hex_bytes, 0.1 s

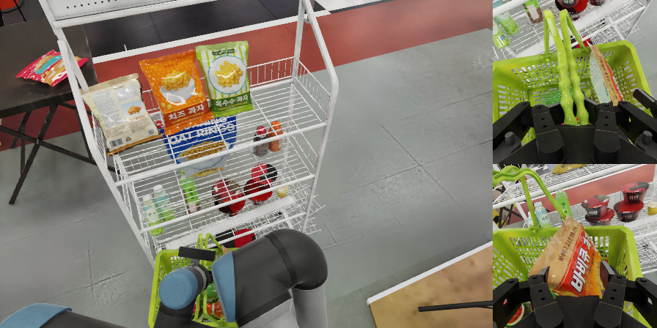R -38 1039 373, -34 46 82, 94 24 25, 58. L -131 955 381, 7 88 46, 99 0 -15, 0. Camera 1656, -1 77 64, 100 1 0

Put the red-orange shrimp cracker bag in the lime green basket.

80C8057B9800800800523800800800800800800FEC
